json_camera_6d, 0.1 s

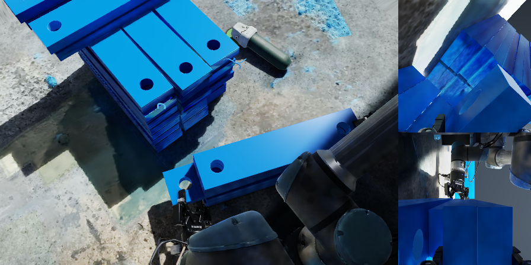R 472 -10 1022, -95 28 -13, 0 -41 -91, 69. L -27 185 996, -11 -90 43, -68 -24 -69, 66. Camera 1100, 0 -42 -91
{"right": {"position": [0.472, -0.010, 1.022], "rotation": [0.311, 0.865, -0.394, -0.003, -0.414, -0.910], "gripper": 0.069}, "left": {"position": [-0.027, 0.185, 0.996], "rotation": [-0.726, 0.368, 0.581, -0.679, -0.243, -0.693], "gripper": 0.066}}

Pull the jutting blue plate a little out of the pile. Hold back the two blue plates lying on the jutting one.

{"right": {"position": [0.472, -0.010, 1.022], "rotation": [0.311, 0.865, -0.394, -0.004, -0.414, -0.910], "gripper": 0.028}, "left": {"position": [-0.016, 0.181, 0.994], "rotation": [-0.713, 0.357, 0.603, -0.694, -0.243, -0.677], "gripper": 0.029}}
